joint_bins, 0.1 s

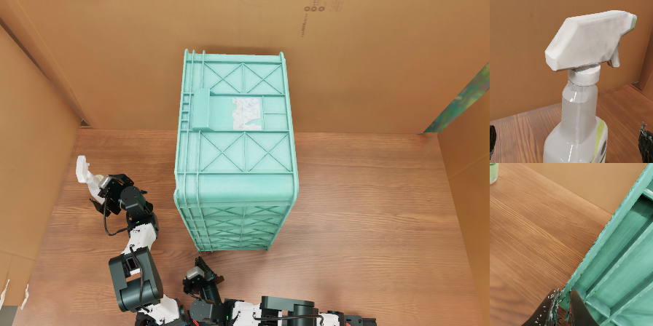R joints 86 119 54 43 60 -2, 183 191 105, 90 39 -19, 43 -83 35, 3. L joints 20 101 50 44 -43 -5, 395 523 209, 43 90 -10, 90 -43 -1, 95. Camera 19 12 1178, 44 3 -90, 3 -100 -2

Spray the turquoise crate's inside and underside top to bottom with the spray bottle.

128 128 128 128 128 128 6 128 128 128 128 127 128 255
